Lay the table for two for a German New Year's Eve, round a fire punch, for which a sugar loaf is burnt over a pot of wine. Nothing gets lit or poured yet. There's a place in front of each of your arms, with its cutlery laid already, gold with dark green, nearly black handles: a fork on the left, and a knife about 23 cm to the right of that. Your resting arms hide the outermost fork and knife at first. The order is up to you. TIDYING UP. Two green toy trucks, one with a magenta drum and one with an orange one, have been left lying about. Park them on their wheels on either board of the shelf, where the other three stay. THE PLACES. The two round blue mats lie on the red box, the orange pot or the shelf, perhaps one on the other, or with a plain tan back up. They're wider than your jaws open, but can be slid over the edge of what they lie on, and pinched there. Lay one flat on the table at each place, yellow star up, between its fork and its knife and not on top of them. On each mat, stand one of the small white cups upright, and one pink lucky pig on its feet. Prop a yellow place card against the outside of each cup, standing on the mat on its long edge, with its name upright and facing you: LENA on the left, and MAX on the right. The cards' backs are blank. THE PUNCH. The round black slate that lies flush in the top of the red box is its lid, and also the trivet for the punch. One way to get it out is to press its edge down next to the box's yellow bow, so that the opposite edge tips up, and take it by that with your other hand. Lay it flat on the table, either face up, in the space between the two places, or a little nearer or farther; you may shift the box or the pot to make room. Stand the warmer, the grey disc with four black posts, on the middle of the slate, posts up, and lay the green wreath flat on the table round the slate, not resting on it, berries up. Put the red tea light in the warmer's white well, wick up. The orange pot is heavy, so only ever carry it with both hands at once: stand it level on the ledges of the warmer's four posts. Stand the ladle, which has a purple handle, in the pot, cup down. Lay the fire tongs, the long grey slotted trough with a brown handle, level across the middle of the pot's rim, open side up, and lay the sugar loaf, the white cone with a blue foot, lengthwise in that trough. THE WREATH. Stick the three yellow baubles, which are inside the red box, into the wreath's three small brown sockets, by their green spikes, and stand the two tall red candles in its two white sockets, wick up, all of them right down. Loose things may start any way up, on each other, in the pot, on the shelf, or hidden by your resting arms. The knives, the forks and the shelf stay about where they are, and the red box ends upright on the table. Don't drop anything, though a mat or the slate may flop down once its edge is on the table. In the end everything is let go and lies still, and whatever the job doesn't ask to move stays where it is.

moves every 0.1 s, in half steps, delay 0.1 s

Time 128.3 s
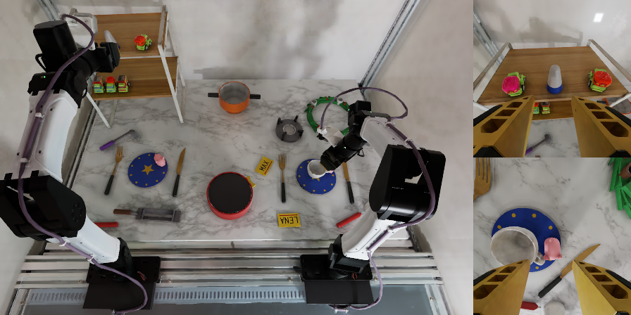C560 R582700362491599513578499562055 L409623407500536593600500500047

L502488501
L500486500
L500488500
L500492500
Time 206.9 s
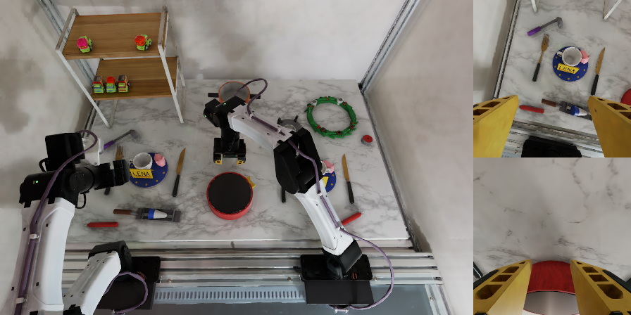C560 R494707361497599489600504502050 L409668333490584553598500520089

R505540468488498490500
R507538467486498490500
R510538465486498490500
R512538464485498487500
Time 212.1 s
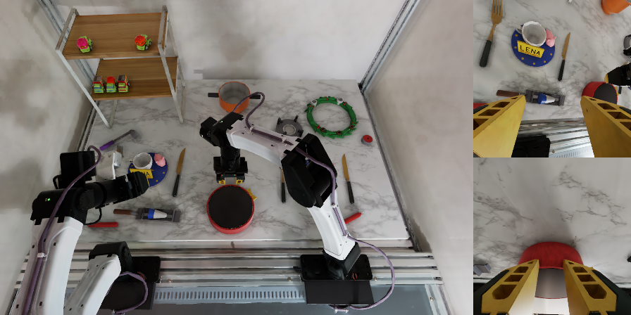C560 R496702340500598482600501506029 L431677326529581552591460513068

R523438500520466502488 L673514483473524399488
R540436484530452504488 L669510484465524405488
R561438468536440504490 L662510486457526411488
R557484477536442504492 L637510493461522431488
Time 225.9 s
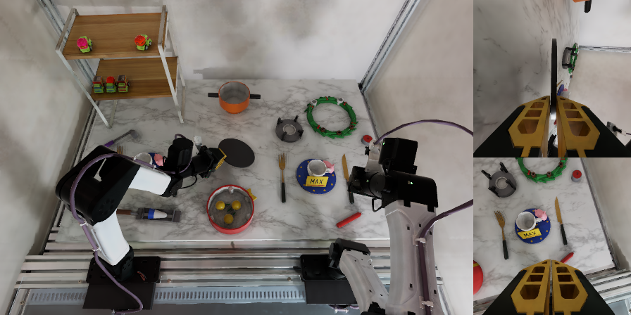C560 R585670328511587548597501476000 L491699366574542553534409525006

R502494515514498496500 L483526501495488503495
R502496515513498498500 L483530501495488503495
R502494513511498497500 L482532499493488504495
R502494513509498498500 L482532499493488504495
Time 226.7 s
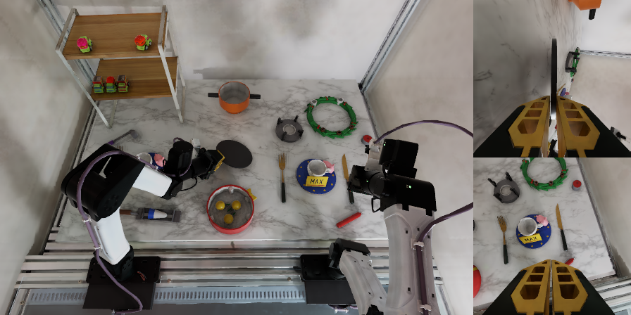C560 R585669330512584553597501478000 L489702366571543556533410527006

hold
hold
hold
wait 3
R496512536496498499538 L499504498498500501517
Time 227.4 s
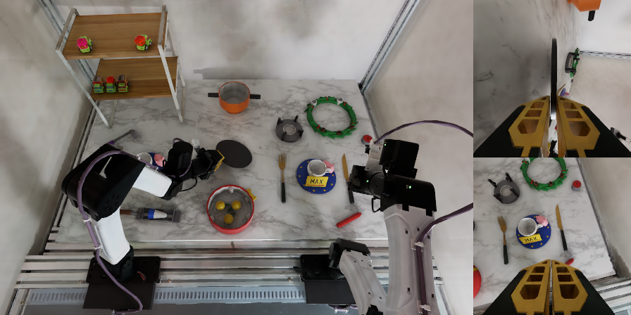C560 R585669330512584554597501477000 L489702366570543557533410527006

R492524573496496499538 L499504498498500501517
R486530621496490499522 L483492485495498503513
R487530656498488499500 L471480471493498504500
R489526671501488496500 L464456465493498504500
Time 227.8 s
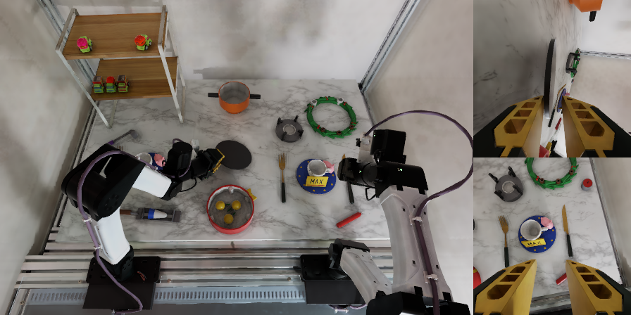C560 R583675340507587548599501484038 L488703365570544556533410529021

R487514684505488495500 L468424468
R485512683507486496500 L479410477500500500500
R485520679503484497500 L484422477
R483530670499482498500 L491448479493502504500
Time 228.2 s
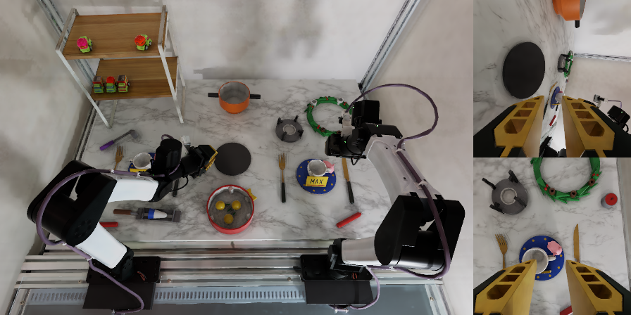C560 R581684365503591542600501491038 L483690363569541560531409527021

R479534662497480497500 L496458486495502505500
R477532641496480499500 L501468496
R476532620494482498500 L504472501
R477528595494484500500 L504474501
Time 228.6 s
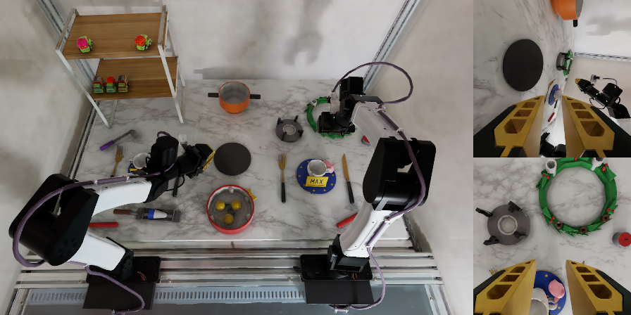C560 R580690390501592540600500499038 L482687360568544558532410530021

R476530578490486499500 L506472502
R475532557485486500500 L505470504
R476534549484488499500 L505468504
R477536537483488501500 L505472504
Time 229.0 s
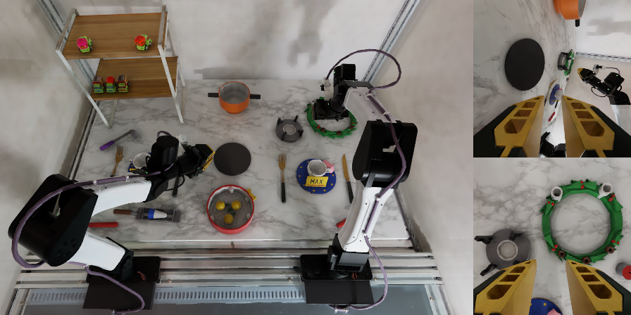C560 R578693405499591541600499504038 L482686360568545558533411531021

R479536529485490502500 L504484501
R479540523485492502500
R479544523485492500500 L501504496
R478550519487494501500
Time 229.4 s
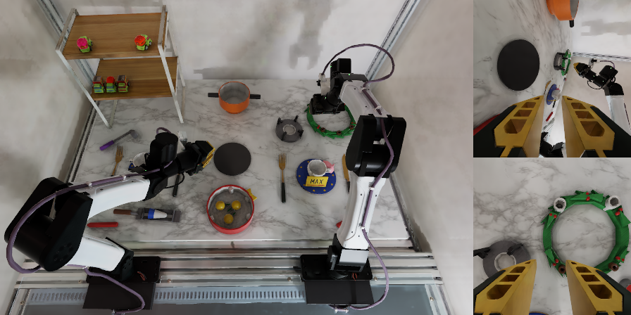C560 R578695413497592540600500507038 L482684361568544558532410529021

R480556513487494501500
R481546501487494501500
R483532501489496501500
R484520498492496500500
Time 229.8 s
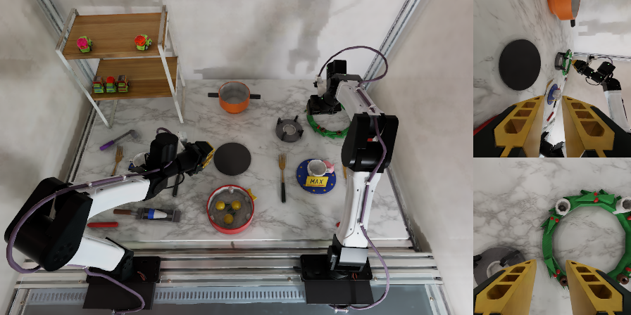C560 R577701416497593537600500509038 L482684361568544558533410529021

R484516498492496500500
R483520495492496500500
R483518495492496500500
R485520494492498500500
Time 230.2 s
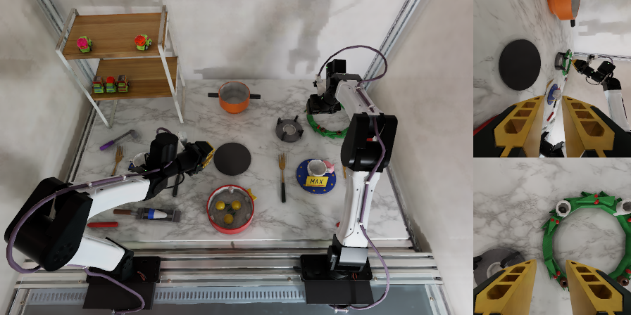C560 R576701416497593537600500509038 L482684361568544558533410529021

R491516493494498500500
R500508494
R503502497
R504498499
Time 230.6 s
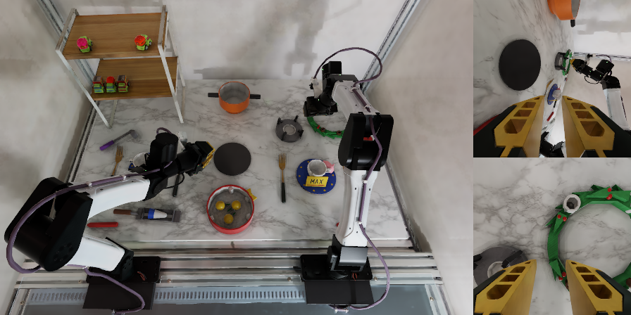C560 R574703415496594534599500511038 L482684361568544558533410529021

R504498501
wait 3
R502514507
R502532513
R503544518
R503550520
R501542525
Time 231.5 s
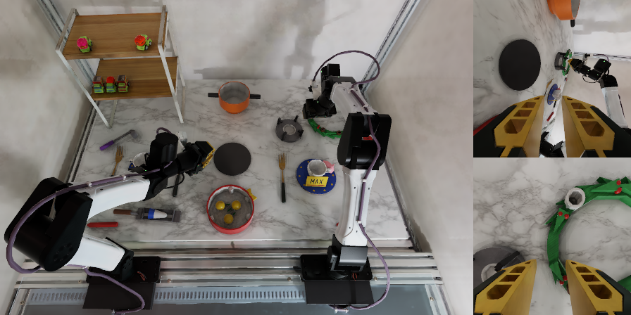C560 R574708415496595531599501511038 L482684361568544558533410529021

R498530529508498500500
R499524527508498500500
R499522525508498500500
R500512523508500500500
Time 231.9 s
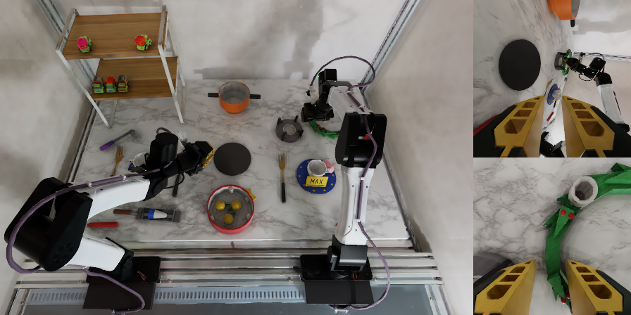C560 R574714416496595531599501511038 L482684361568544558533410529021

R500506523508500500500
R501502519508500500500
R501500519508500500500
R499500518506500500500
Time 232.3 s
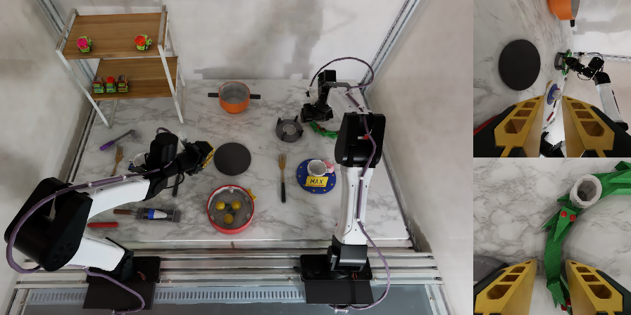C560 R574714417496595531599500512038 L482684361568544558533410529021

R499500516506500500500
R500500515
R502500509
R501500504
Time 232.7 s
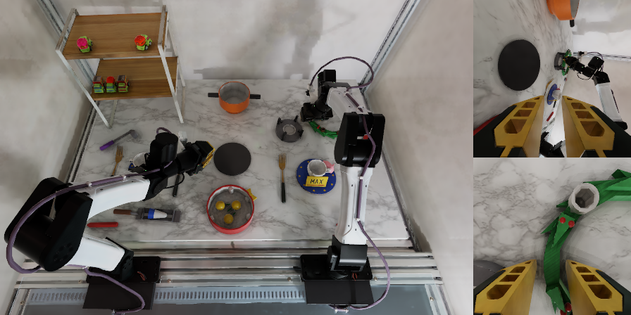C560 R575714418496594533599500512038 L482684361568544558533410529021

hold
hold
hold
hold
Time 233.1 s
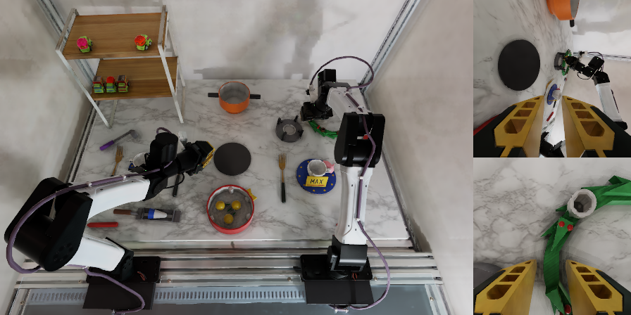C560 R575714419496594534599500512038 L482684361568544558533410529021

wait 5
R499502498498500501494
R499502498498500501494
R499502498498500501488
R501500498500500500488
R501498498500500500488
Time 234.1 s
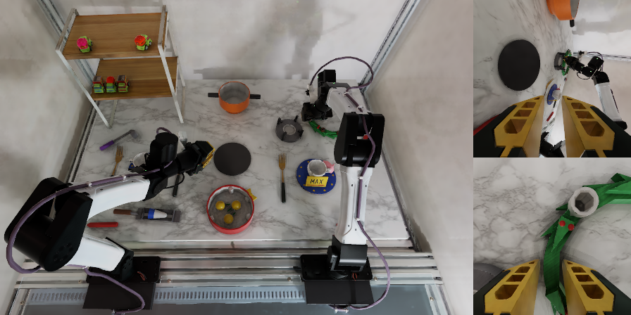C560 R574715419496594534599500512026 L482684361568544558533410529021

R499498498500500500488
R499498498500500500489
R501498498500500500494
R501498498500500500494
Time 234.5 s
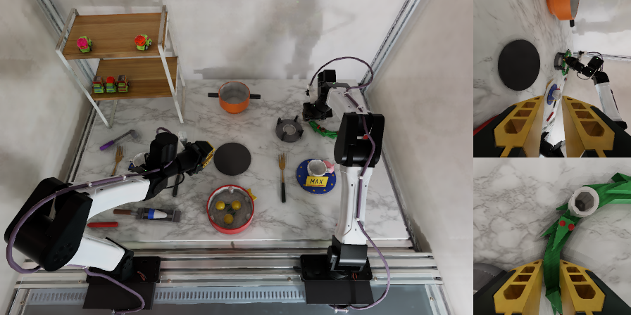C560 R574715419496594534599500512019 L482684361568544558533410529021

R501498498500500500494
R499498496498500499504
R500480492496500501500
R500462485494500500500
R500454494498500501500
R499450504502500501500
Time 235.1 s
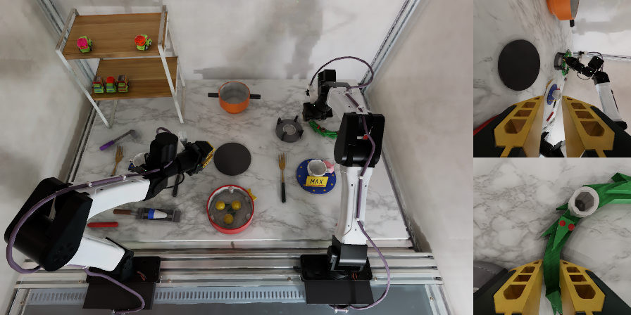C560 R574714418496595532599501512019 L482684361568544558533410529021

R500456508
R501458511507500498500
R503462511507500498500
R503464511507500498500
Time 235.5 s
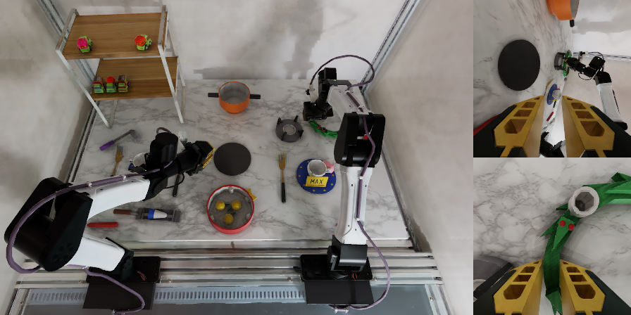C560 R574713417495595531599501512019 L482684361568544558533410529021

R505464512507500498500
R503464511509500498500
R503466511507500498500
R504470509507500498500
R504472509507500498500
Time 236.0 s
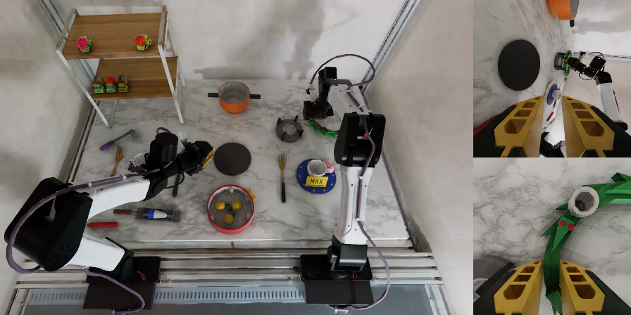C560 R574712418495595531599501512019 L482684361568544558533410529021

R502478507
R501482504
R501484504
R501490502
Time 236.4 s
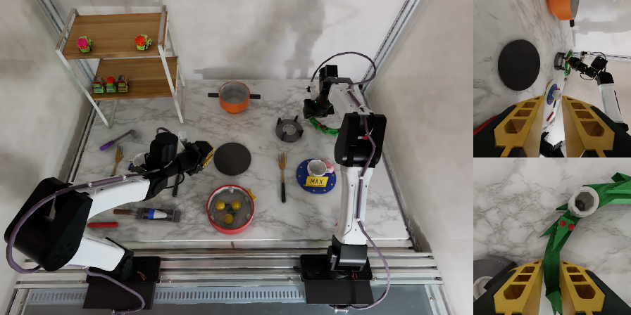C560 R574710418495594533599501512019 L482684361568544558533410529021

R501496502
hold
R500506500
R502504501
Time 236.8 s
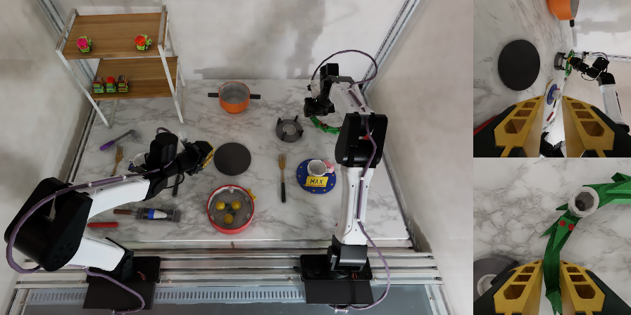C560 R574708419495594534599501512019 L482684361568544558533410529021

R502506501
R502504501
R500504500
R500504500
R500504500
R502504501
R487482488500504500500 L459510482502496521500
R473460478 L421522465506492543500
R468456472500506500500 L374518445510488567500
R462458473499506498500 L341526436508484588500
R457474469496506499500 L325530429501486600500
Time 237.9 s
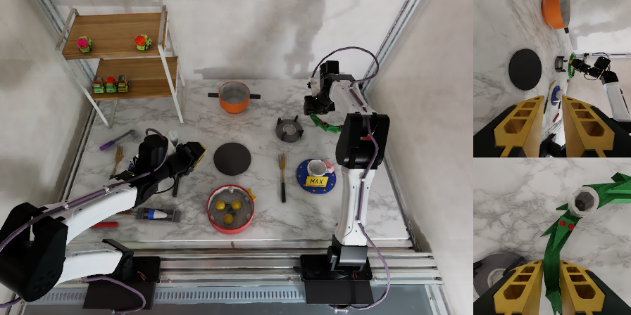C560 R572703418496593536599500512019 L473677357561545565544412520021

R456494465490506499500 L319536421492490608500
R454504458487506501500 L316540416479496610500
R452502455487506501500 L318524417473502609500
R432486445489506501500 L322506416466508605500
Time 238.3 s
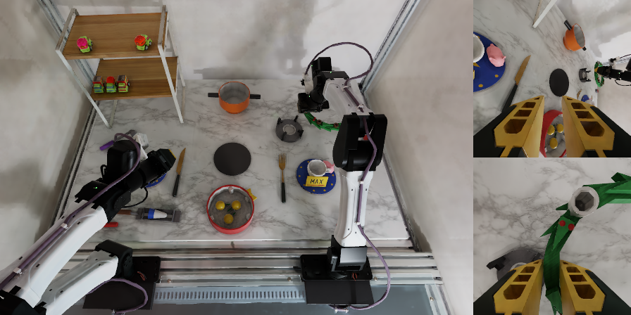C560 R564699415496593536599500512019 L444673348529562573578441520021

R414468438492508500500 L328502411461514601500
R384456425492508500500 L344506412454516589500
R364452416492510500500 L361508413451518578500
R354464406490512499500 L400512428455516556500
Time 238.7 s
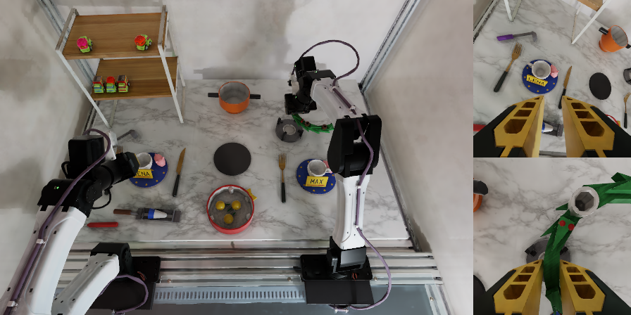C560 R549693409495593536599500513019 L421668341503574567594475524021

R358480401488514499500 L433512443462514539500
R364500399486516498500 L466516459468512524500
R370514401485518496500 L482516470475508514500
R374524404487520494500 L488516476479504509500
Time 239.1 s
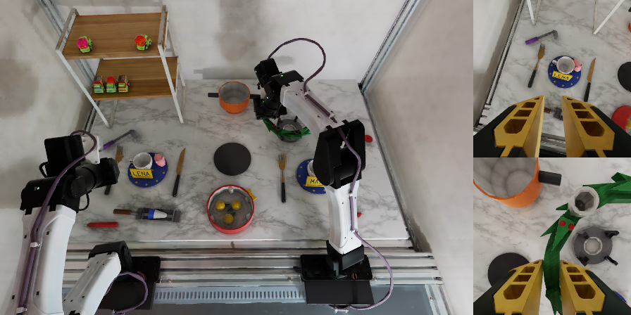C560 R522687396493593535599502514019 L411666336492579561598495520021

R371530411490520493500 L489514480482502505500
R369546419491518493500 L490512483484500506500
R372574424490518491500 L490512483484498504500
R386602426485518487500 L494510486487498502500
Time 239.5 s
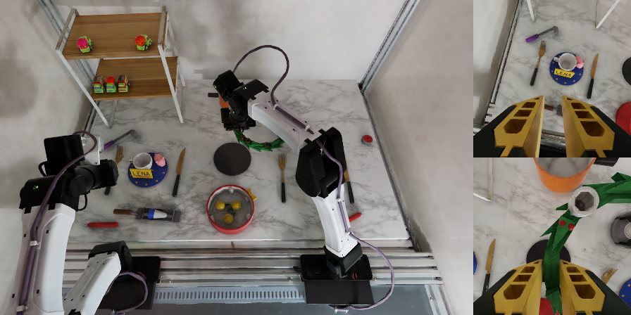C560 R493685382491593536599505513019 L410667334491581558598498518021

R399612430485518485500 L495508488491498502500
R430608447487516486500 L496504493
R457602461491514487500 L497502497
R488592476494512486500
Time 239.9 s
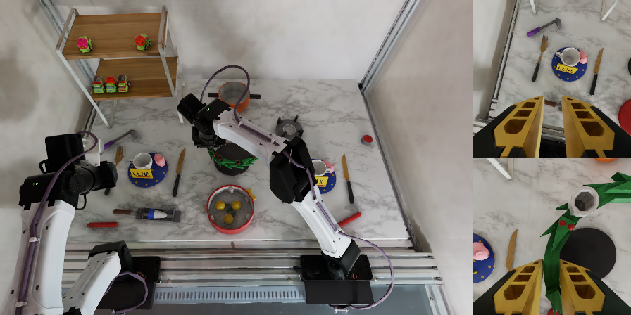C560 R475695373491594533599505511019 L410668333490584554598500519021

R506588487494510486500
R514574496496510486500
R518570497496508486500
R518568495494508486500
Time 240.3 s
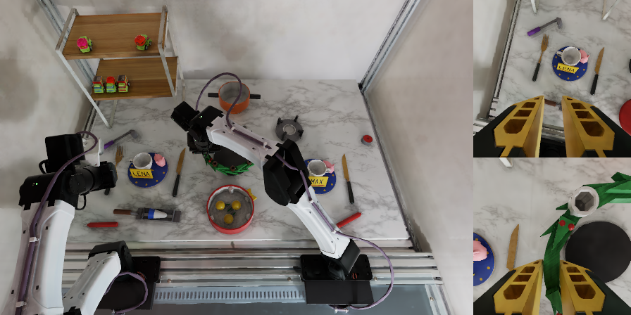C560 R473699371492594533599505509019 L410668333490584554598500519021

R520568495494508486500
R520566495494506486500
R520566495494506486500
R519560493493504488500
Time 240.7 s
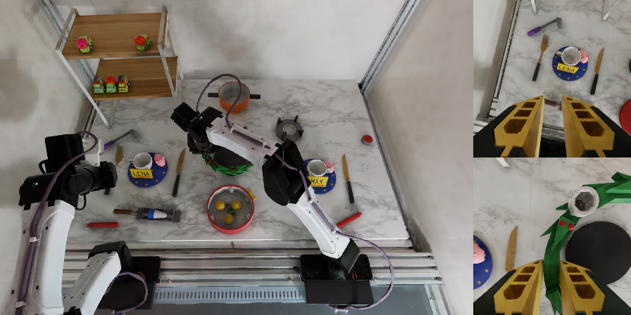C560 R473701371494594533600504508019 L409668333490584554598500519021

R514538494494504490500
R507510498
R499492502
R499488502
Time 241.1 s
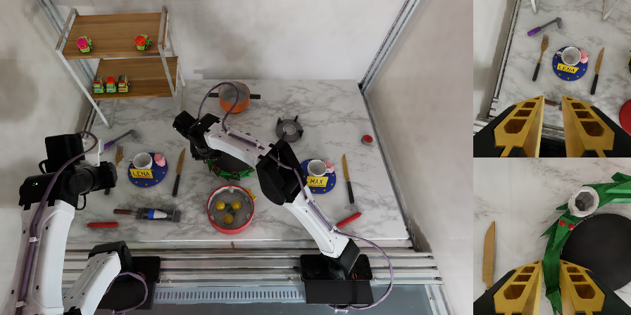C560 R476709370500596530600499506019 L409668333490584554598500519021

R499488502
R498490501
R498490501
R498492499
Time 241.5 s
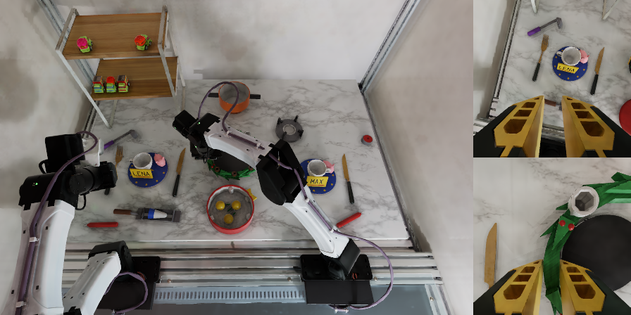C560 R475708371499595530600499506019 L409668333490584554598500519021

R500496500
hold
R503502497
R504504495
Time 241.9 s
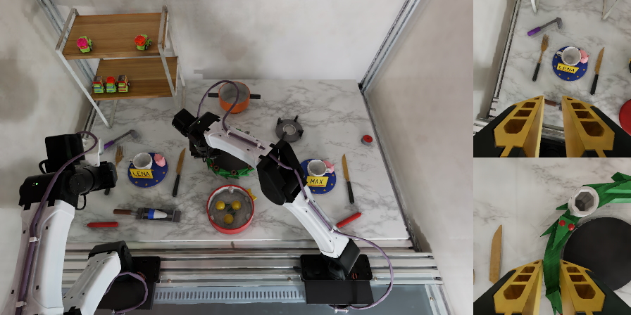C560 R475707371498595531600500506019 L409668333490584554598500519021

R503502497
hold
hold
hold
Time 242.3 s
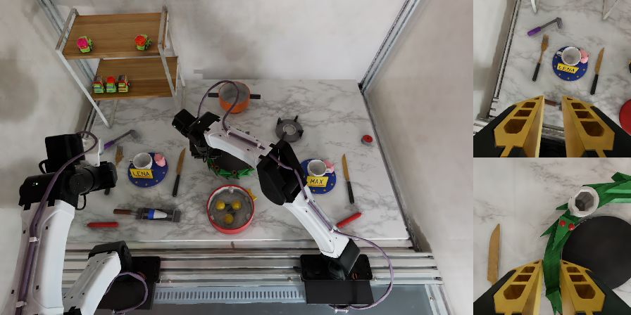C560 R475707371499595530600499506019 L409668333490584554598500519021

hold
R498510499
R498520499
R498524499
R500530500
R501534498
R501534498
R498530499
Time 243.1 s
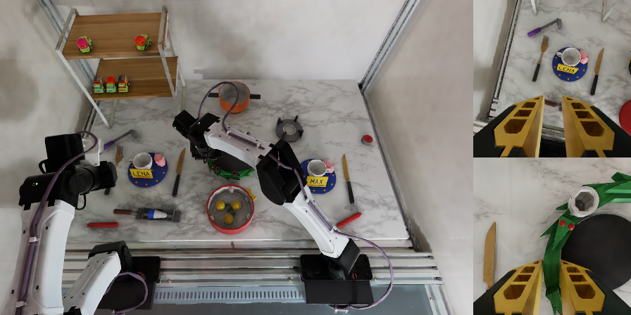C560 R476709370500596530600498506019 L409668333490583554598500519021

R498530501
R498524501
R497520503
R498518501
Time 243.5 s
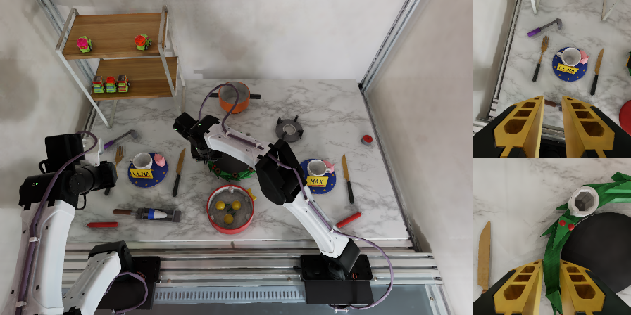C560 R476710370500596530600498506019 L409668333490583554598500519021

R498518501
R498518501
R498516501
R498512501
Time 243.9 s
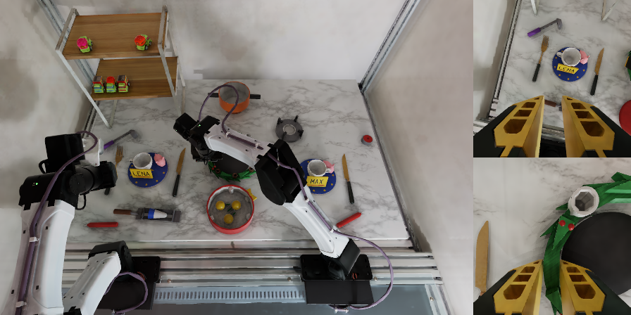C560 R476711370500596530600498506019 L409668333490583554598500519021

R496508501
R498504501
hold
hold
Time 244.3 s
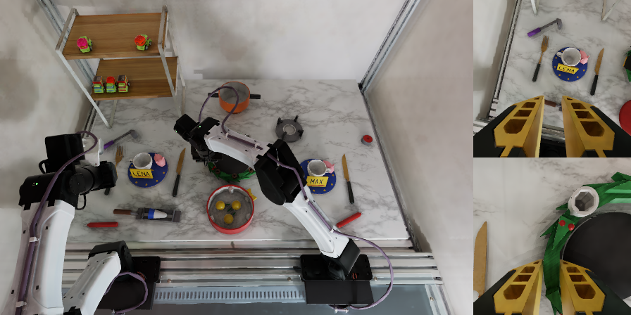C560 R476712370499595530600499506019 L409668333490583554598500519021

hold
hold
R501502498498500499527
R503502497499500498527
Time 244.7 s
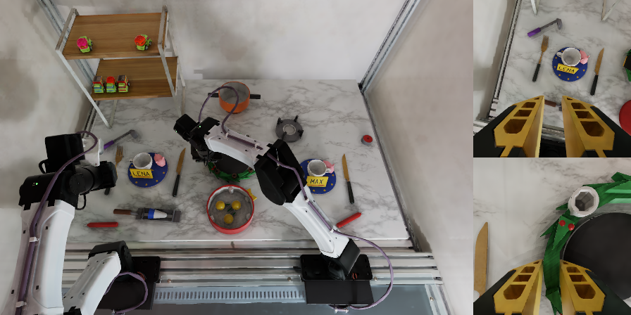C560 R475712370499595530600499506024 L409668333490583554598500519021

R503458490500500500517
R502416484501500502500
R517394484501506504500
R530376483500510506500
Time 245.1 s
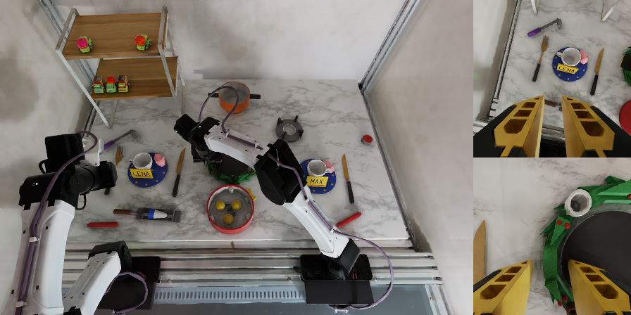C560 R476712370501596529600498506045 L409668333490583554598500519021

R580384510499526510500
R626404538495538511500
R666432551491548508500
R679456559488552507500
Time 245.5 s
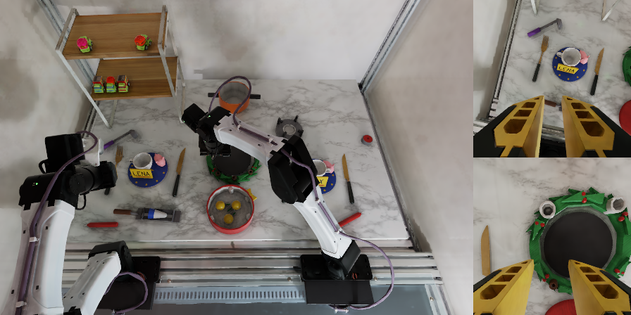C560 R492700374504596528600499491045 L409668333490583554598500519021

R670466546488550507500
R652460535489546509500
R646448533491544510500
R645438533492544512500
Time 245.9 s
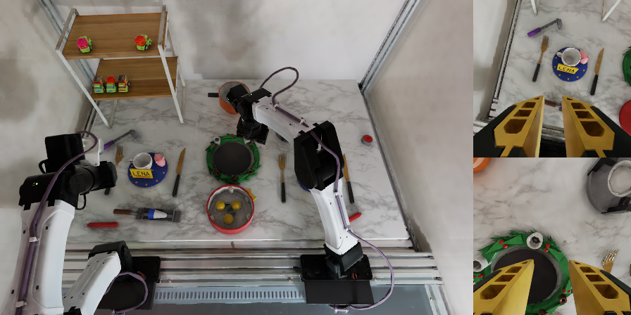C560 R521701385511597520593497463045 L409668333490583554598500519021

R631442531495540511500
R618446531497536512500
R569458522501522511500
R531480509501512511500
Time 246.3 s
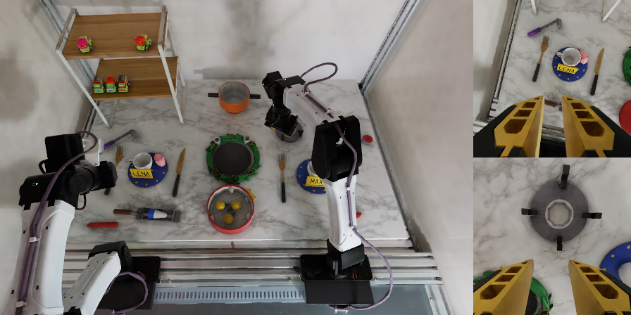C560 R544699393514598515582497443045 L409668333490583554598500519021

R496488493500502508500
R484488491500500508500
R486486492500500508500
R485484494500500508500
